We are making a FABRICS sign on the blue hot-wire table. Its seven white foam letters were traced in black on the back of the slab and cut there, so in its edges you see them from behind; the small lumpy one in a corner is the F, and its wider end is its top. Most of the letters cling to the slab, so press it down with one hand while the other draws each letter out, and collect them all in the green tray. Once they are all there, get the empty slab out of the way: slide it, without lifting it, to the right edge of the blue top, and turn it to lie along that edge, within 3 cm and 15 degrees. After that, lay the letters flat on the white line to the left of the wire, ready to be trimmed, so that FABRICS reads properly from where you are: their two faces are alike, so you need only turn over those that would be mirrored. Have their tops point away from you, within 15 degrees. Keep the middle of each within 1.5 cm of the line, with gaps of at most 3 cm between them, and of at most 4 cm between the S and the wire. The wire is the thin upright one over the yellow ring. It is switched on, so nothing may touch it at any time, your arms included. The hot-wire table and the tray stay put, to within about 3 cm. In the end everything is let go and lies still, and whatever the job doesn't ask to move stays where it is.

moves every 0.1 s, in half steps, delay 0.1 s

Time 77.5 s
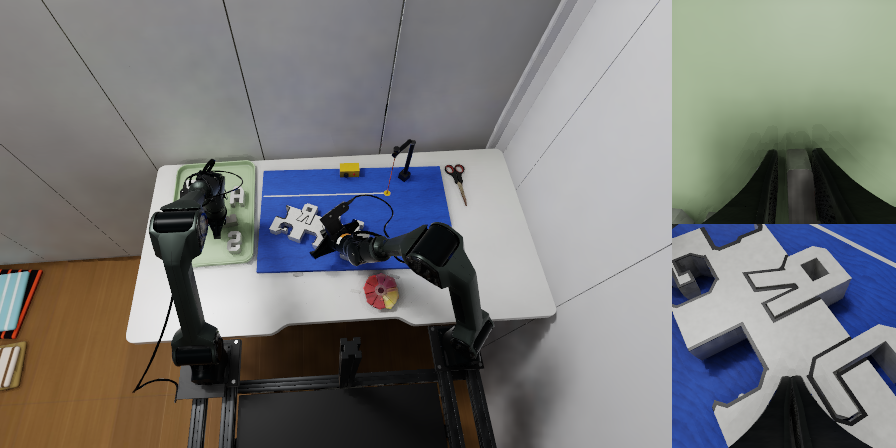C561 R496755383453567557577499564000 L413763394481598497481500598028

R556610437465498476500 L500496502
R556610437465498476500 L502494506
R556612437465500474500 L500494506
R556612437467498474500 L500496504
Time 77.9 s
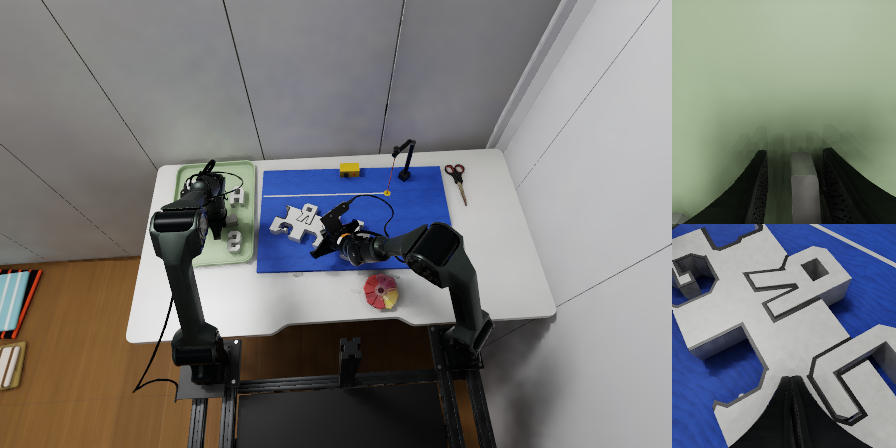C561 R496755383453567557577499564000 L413763394481598497482500598029

R556610437467498474500 L500496504
R556610437465498474500
R556610437465500474500
R556612437465500474500
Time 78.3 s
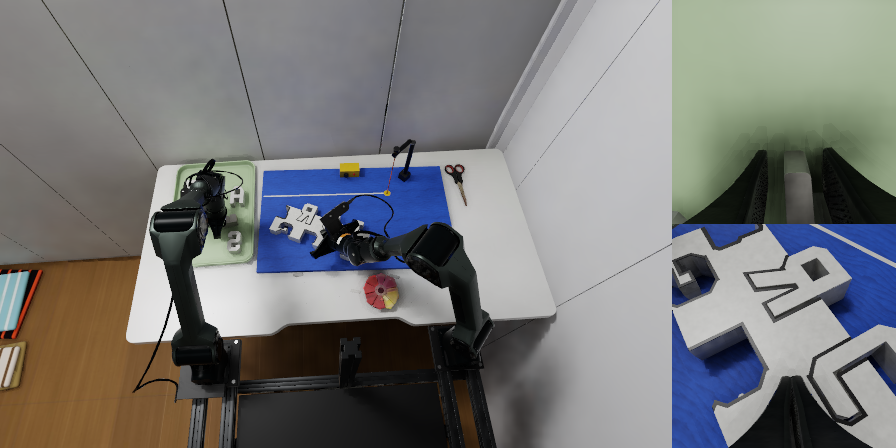C561 R496755383453567557577499564000 L413763395481598497482499598029

R556612437465498474500
R556610437465498476500
R556610437465500476500
R556610437465500474500 L500482498
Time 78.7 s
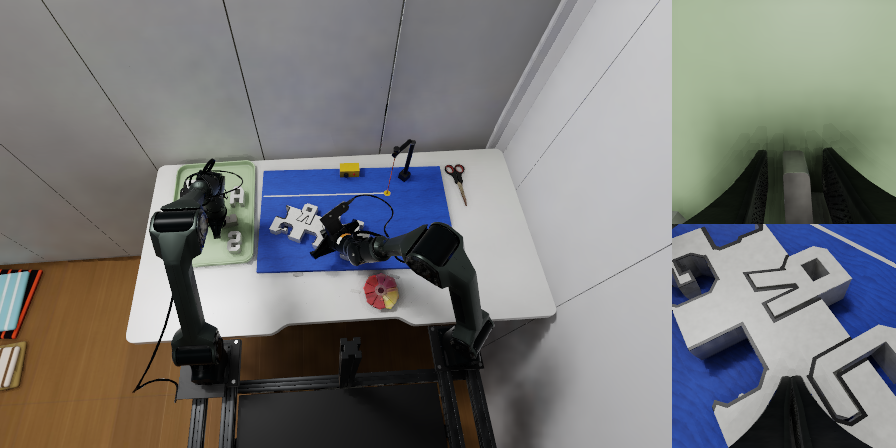C561 R496755383453567557577499564000 L413763395481598497482499598029

R556610437465500474500 L502464498
R556610437467498474500 L502442498500502500500
R556612437465498476500 L504424500
R556612437465498476500 L518432503504518500500
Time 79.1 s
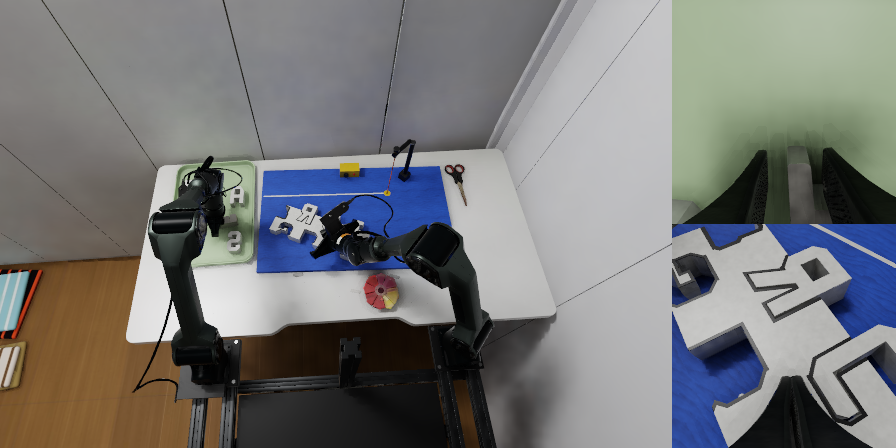C561 R496755383453567557577499564000 L413757394480598496483500598029

R556610437465500474500 L532448506502532500500
R556610437467498474500 L548466507502544500506
R556612437467498474500 L562476506500552500506
R556612437465500474500 L570480506500554500507
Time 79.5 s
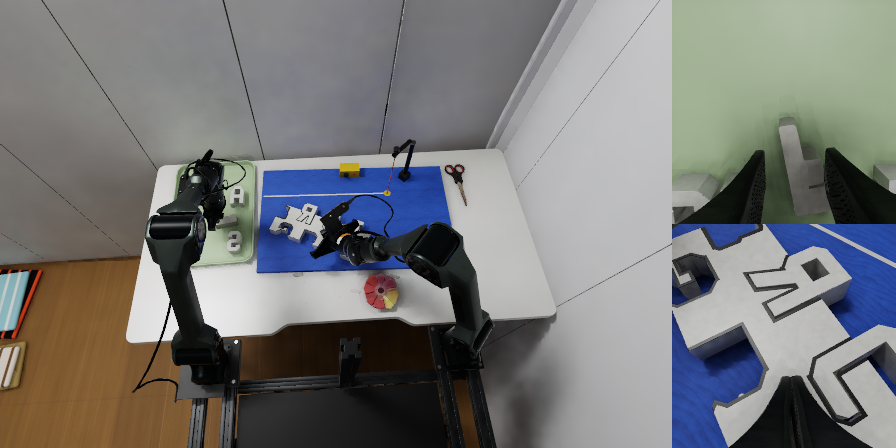C561 R496755383453567557577499564000 L418750395480598501502500600034

R556610437465500474500 L572482508502554500505
R556610437465498474500 L574484510502554500506
R556610437465498476500 L573486512504554500500
R556612437465500476500 L575486514504554500506
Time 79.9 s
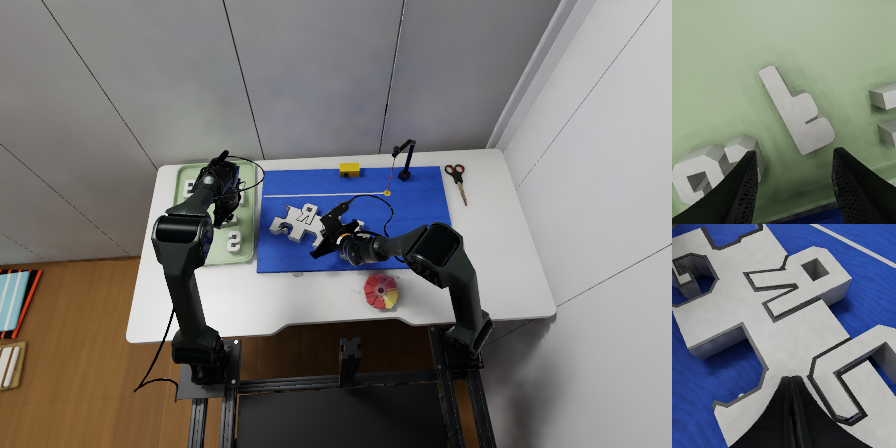C561 R496755383453567557577499564000 L428748396480598505531502595041

R556612437465500474500 L575486514504554500505
R556610437465500474500 L575486514504554500506
R556610437467498474500 L575486516506554498500
R556612437465498474500 L577484519506554498506
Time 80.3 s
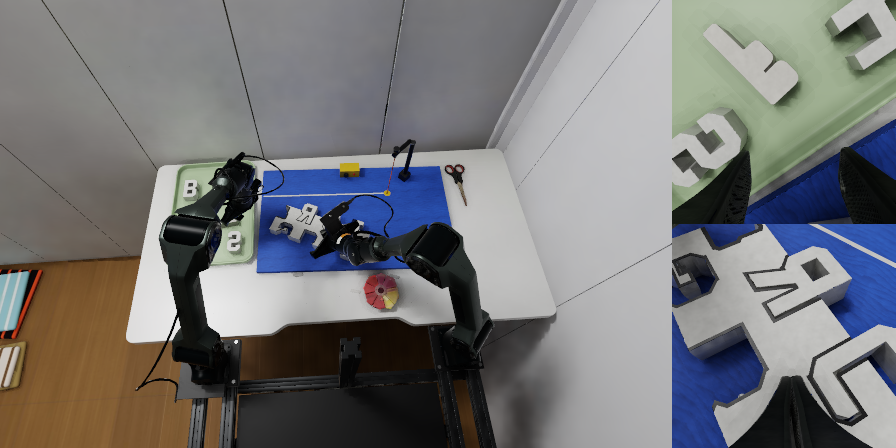C561 R496755383453567557577499564000 L439747397482598509557503582048

R556610437465498476500 L579484521506554496505
R556610437465498474500 L581484521506554496507
R556612437465500474500 L581488521506556496505
R556610437467498474500 L581492519506556498506
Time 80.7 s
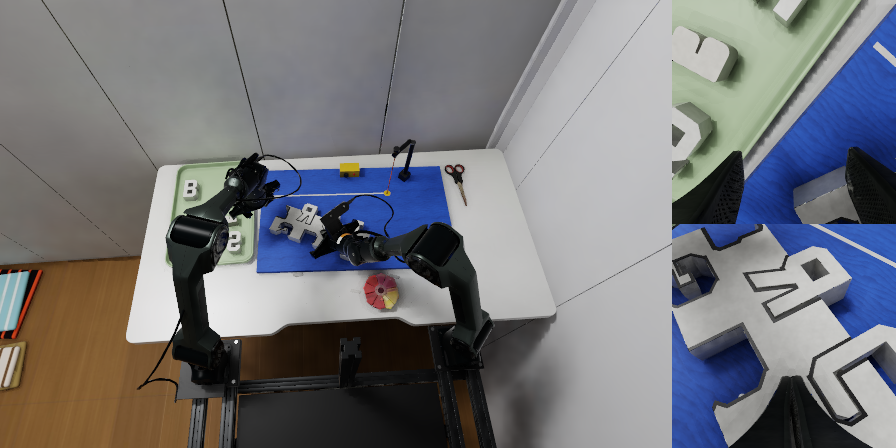C561 R496755383453567557577499564000 L449745399486598514579502561056

R556610437465500474500 L581496517504554498500
R556612437465500476500 L581502515504554498506
R556610437465498476500 L581504515504554498500
R556610437465500476500 L581504515504554498500
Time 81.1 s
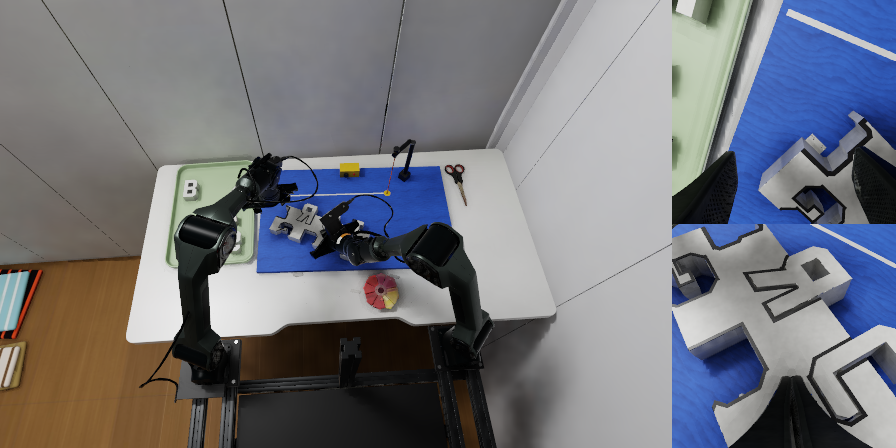C561 R496755383453567557577499564000 L460745401491598518594502535063

R556612437465498474500 L581504517504554498500
R556610437467498474500 L581504515502554496500
R556610437467498474500 L581506515502554496500
R556612437467498474500 L560504510502538498500
